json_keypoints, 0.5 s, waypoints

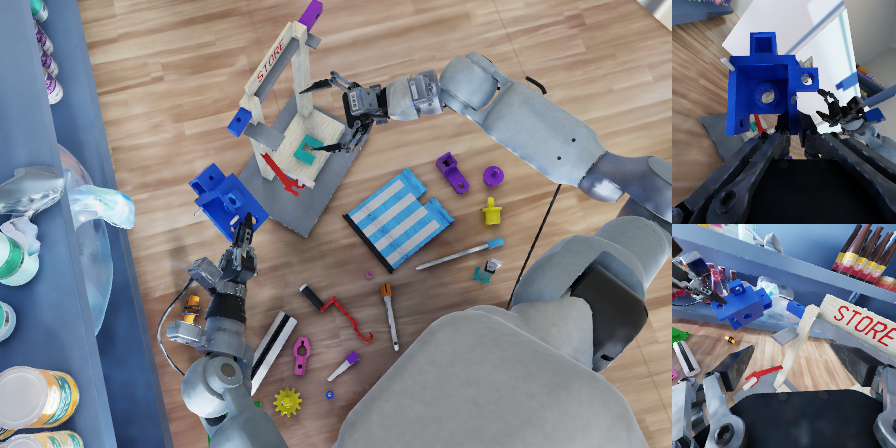R 501 -277 357, 62 71 -32, 78 -54 30, 101. L 456 -82 326, 58 -81 -11, -44 -42 79, 10. Camera 116 44 1433, 19 -20 -96, -72 -69 0
{"right": {"points": [426.8, -362.5, 395.2, 453.9, -243.6, 338.3, 548.9, -309.7, 375.1]}, "left": {"points": [385.9, 15.0, 339.1, 449.2, -88.0, 338.1, 462.4, -75.3, 314.3]}}

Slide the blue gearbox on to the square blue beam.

{"right": {"points": [426.9, -362.6, 395.1, 454.0, -243.8, 338.2, 549.0, -309.8, 374.9]}, "left": {"points": [394.7, -49.5, 395.9, 476.8, -137.1, 405.3, 478.1, -135.7, 385.4]}}
